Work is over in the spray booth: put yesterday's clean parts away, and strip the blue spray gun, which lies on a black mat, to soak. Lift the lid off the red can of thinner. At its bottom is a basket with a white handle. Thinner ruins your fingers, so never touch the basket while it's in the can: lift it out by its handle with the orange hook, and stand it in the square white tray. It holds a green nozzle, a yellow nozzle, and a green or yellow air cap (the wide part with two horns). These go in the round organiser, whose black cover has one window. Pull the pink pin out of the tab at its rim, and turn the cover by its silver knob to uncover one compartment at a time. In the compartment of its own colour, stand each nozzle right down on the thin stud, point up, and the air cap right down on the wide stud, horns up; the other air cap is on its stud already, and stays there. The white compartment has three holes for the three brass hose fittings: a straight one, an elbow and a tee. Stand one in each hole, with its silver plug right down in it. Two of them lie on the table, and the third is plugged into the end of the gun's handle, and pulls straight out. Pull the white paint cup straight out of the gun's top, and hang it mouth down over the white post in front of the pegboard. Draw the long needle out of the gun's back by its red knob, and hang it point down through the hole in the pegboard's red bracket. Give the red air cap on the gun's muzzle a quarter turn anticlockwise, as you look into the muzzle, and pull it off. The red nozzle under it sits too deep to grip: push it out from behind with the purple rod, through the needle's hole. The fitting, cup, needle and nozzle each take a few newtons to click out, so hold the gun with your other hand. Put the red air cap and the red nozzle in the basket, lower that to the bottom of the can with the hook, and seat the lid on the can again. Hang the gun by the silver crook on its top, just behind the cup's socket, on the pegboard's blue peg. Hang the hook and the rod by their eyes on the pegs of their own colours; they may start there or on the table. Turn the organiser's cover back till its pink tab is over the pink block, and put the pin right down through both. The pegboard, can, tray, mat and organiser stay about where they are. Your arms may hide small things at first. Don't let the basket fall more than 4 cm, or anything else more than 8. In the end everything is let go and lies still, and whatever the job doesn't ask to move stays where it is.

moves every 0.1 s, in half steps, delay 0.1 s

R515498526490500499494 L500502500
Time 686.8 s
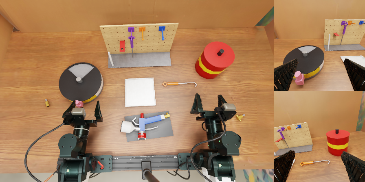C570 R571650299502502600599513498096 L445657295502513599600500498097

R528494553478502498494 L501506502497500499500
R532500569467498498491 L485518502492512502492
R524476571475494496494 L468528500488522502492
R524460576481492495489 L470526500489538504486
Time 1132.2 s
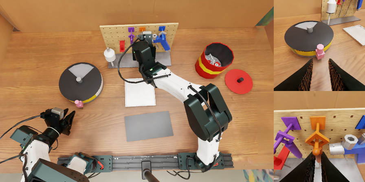C570 R506659370496539592600501504013 L422676290531546583594496467032

R499514510
R499518510
R498516505
R498510501
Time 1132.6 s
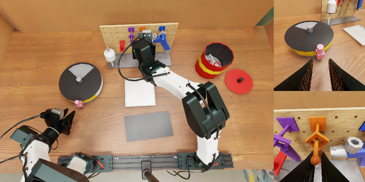C570 R506660372497539592600500504013 L422676290531546583594496467032

R497504499
hold
R499504498
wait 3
R500502500500500500514
R500502500500500500511
R500502500500500500509
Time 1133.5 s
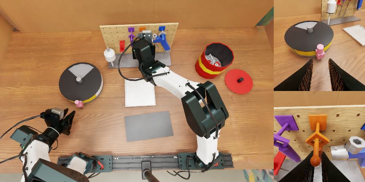C570 R506661372496539592600500504019 L422676290531546583594496467032

hold
hold
hold
R502498492
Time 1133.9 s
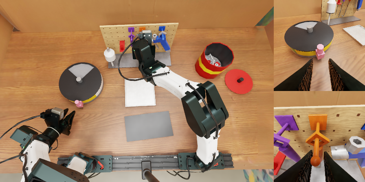C570 R506661372496539592600500504024 L422676290531546583594496467032

R505494484
R503486464
R502480442499498498500
R506468425
R503446416
R524454416502508503500
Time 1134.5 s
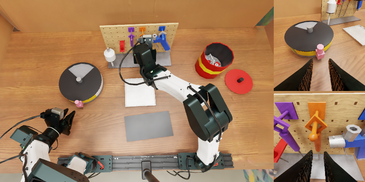C570 R507662366495542591600498506024 L422676290531546583594496467032

R549474420498516505500
R565494424495520507500
R576504430493524508500
R581504436494526510500
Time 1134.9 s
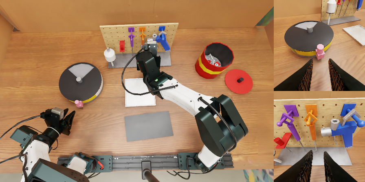C570 R512660355499544590600499502024 L422676290531546583594496467032

R588500439495528512500
R567496456498524508500
R572498457498524508500
R578504452496526509500
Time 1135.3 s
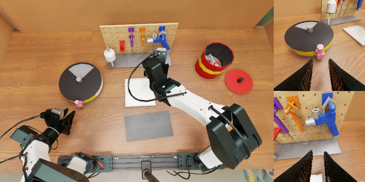C570 R521662348505547588600502493024 L422676290531546583594496467032

R569504455497522506500
R572500457498524508505
R577504453496526509505
R593510445492530511500
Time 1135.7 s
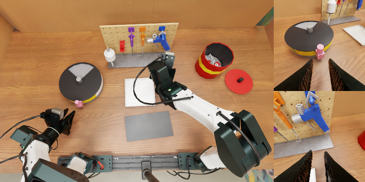C570 R530664342512551585599504484027 L422676290531546583594496467032

R574504456496524509500
R572506457497524511500
R578512454494524510500
R590520447491528509500
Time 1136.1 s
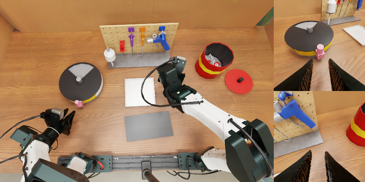C570 R541666337519556581596507473028 L422676290531546583594496467032

R566510458496522509500
R563512460494520510500
R571516458492522511500
R586522454490526510500
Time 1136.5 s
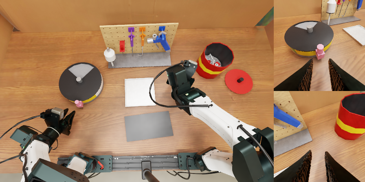C570 R552668333526560575592508461028 L422676290531546583594496467032

R561516461494520510500
R560516464494518510505
R568520462491520509505
R584524458490524510500
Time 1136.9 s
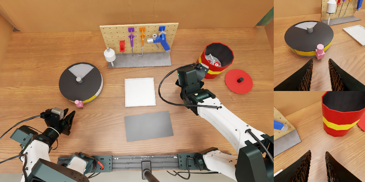C570 R564670329532565569586510451031 L422676290531546583594496467032

R583524465488526511500
R583524472488526511500
R582522482489526513500
R580522487491526512500
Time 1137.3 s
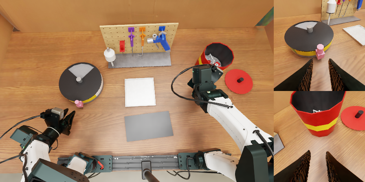C570 R579674325539571559577509437032 L422676290531546583594496467032

R577520491491524512500
R577514494491524512500
R553506496493516508500
R553506500495516507505
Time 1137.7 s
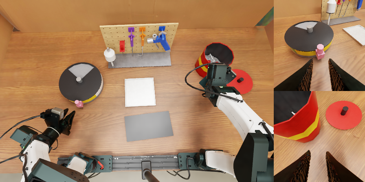C570 R593678324543577547567508426032 L422676290531546583594496467032

R562508500493518508505
R578512500491522509500
R555508499494516506500
R553508505492516507500
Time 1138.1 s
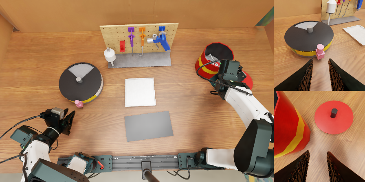C570 R604681324544581539557508418037 L422676290531546583594496467032

R561508507491518508500
R579510511491522508500
R558506506494516506500
R554506511494516506500
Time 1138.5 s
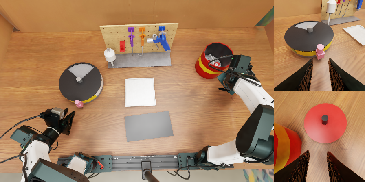C570 R615683325545585529548505412037 L422676290531546583594496467032

R554506515494516506500
R559508520494518506500
R552508512494518506500
R534502508497514504500
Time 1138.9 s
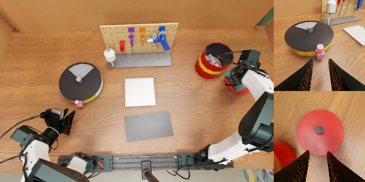C570 R625686328544587521541501409037 L422676290531546583594496467032

R526498510499512503505
R522498511498510501505
R521500513498510501500
R518500508498510501500
